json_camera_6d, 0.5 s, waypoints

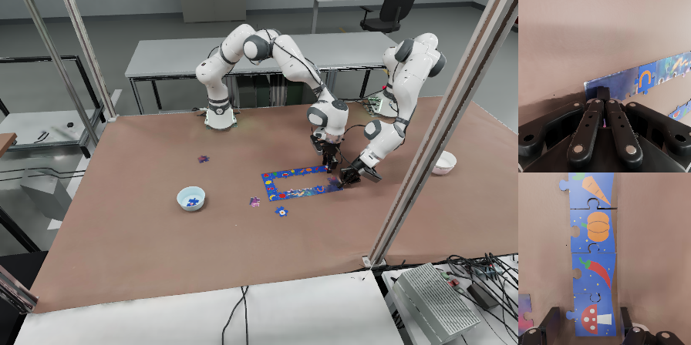R 341 -27 1461, 0 73 68, -20 -67 72, 62. L 376 59 1364, -56 66 50, -81 -34 -47, 0. Camera 987, 0 -73 -68
{"right": {"position": [0.341, -0.027, 1.461], "rotation": [-0.980, 0.134, -0.150, -0.201, -0.665, 0.719], "gripper": 0.062}, "left": {"position": [0.376, 0.059, 1.364], "rotation": [0.140, 0.672, -0.727, -0.813, -0.340, -0.472], "gripper": 0.000}}

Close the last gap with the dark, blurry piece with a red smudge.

{"right": {"position": [0.136, -0.063, 1.460], "rotation": [-0.713, 0.474, -0.516, -0.701, -0.487, 0.521], "gripper": 0.062}, "left": {"position": [0.376, 0.063, 1.366], "rotation": [0.141, 0.675, -0.725, -0.815, -0.337, -0.472], "gripper": 0.000}}
